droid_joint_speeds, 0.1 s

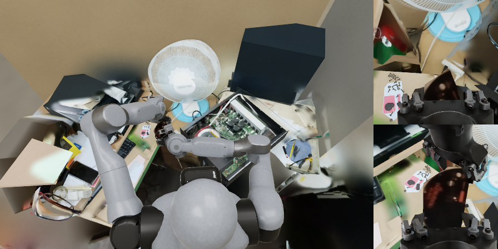R joints 2 75 -56 97 112 -24 65, 524 123 100, 57 23 -79, 38 -93 0, 70. L joints 127 75 -58 -79 -154 27 -16, 622 126 103, 31 -8 -95, -26 -97 0, 61. Camera -103 39 1257, 52 -4 -85, -8 -100 -1

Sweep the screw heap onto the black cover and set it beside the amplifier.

[0.00, 0.00, 0.00, 0.00, 0.00, 0.00, 0.00, 0.39, 0.00, 0.00, 0.00, 0.00, 0.00, 0.00, 0.00, 0.11]
